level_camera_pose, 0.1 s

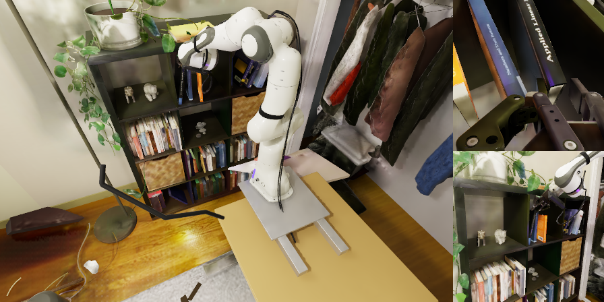R -247 618 1314, -54 68 50, -84 -45 -31, 31. Camera 1211, 0 70 71, 100 0 0
R438655579446568550416455469031

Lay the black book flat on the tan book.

R438659579455574550411467468030
